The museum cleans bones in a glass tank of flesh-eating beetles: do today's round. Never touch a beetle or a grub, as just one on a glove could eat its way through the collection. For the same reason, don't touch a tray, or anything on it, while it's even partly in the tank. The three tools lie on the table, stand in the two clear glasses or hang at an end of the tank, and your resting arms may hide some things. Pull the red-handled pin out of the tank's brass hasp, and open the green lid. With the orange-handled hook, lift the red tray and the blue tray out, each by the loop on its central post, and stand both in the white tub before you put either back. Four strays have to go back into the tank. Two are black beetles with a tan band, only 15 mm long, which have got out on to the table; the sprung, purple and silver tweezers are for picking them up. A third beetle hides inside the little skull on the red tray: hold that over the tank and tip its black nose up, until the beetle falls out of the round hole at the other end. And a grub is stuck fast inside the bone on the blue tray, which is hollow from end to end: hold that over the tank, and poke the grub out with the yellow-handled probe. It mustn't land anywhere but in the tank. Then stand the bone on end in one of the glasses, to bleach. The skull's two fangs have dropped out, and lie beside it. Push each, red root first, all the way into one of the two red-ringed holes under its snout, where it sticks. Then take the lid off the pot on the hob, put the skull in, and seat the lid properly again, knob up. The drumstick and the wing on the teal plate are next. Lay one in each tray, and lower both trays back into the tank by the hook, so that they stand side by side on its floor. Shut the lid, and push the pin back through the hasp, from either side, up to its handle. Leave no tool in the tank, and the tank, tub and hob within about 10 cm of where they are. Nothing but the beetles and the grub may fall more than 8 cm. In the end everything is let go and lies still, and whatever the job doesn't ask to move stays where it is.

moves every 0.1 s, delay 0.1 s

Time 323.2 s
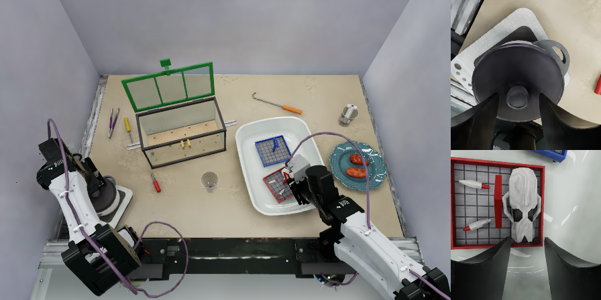C562 R564733340477570568584479550041 L398716328478593529580500560048

R495496503503498503500 L501502498
R494496503503498503500 L501502498
R494496503503498502500 L501502498
R495496503502498502500 L501502498
R495497503502498502500
R495496503502498503500
R494497503502498503500
R495497503502498503500
R495496503502498502500
R495496503502498502500
R494496503503498502500
R495497503502498502500
R495497503502498502500
R495497503502498503500
R494497503502498503500
R494496503502498503500
R495496503503498502500
R495496503503498502500
R495496503502498502500
R495497503502498503500
R495497503502498503500
R494497503502498502500
R491501503503496503500 L500500500499500500460
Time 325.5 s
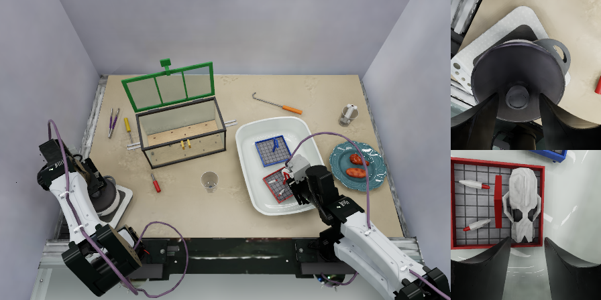C562 R564733340477570568584479550041 L398717328479593528580500560048

R488505502504495504500 L500500500499500500460
R489505502504495505500 L500500500499500500463
R490507500502495504500 L500500500499500499475
R495502500500497502500 L500500500499500499475
R499497501500499500500 L500500500499500499475
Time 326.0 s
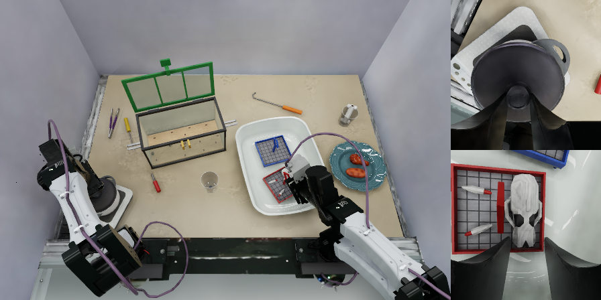C562 R562733341475567570584479550041 L398717328479593529580500560026

R500497501
R498496501
R498498500
R498501498
R499501498
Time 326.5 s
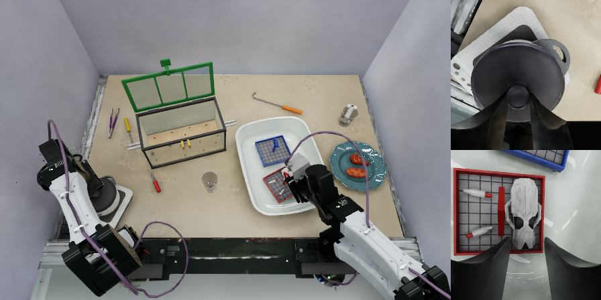C562 R562732342475567570584479550041 L398717328479593529580500560026

R498501498
hold
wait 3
R497509495498497501500
R494516491497495501500
R494516491497496501460
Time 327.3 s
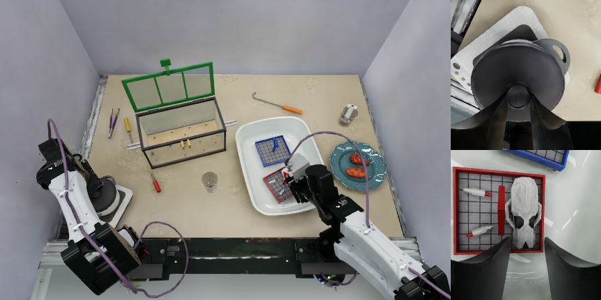C562 R562732342475568569584479550041 L398717328479594528580500560026

R495515492498496501460
R495511495499497501471
R496510495499497501476
R497510495499497501476
R497510495498497501476
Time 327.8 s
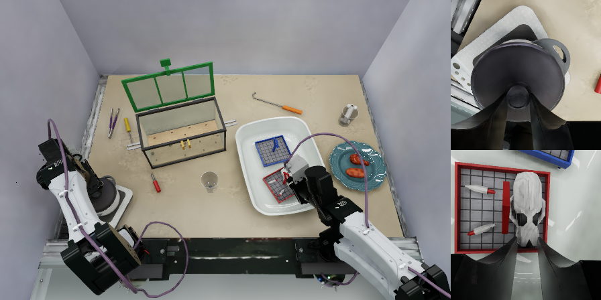C562 R562733341474568569583480552024 L398717328479594528580500560026

R499503498499499500490
R502497502501501500490
R502497502
R501497502
R500498501
R500497501
R500498501
R500498501
R500498501
R500498501
R500498501
R500498501
R500498501
R500498501
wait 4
R499499501500500500514
R499499501500500500513
R499499501500500500512
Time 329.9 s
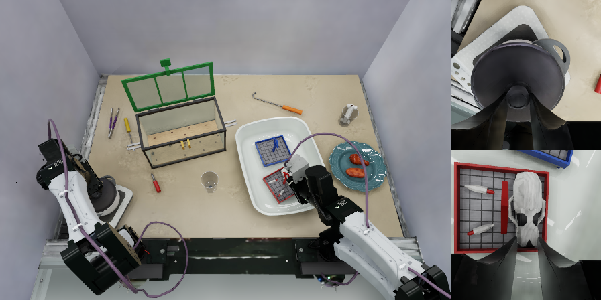C562 R562733341474568569583480551029 L398717328479594528580500560026

hold
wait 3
R495500505501499501500
R490498510503498502500
R493500509501499501500
R497499506501501500500
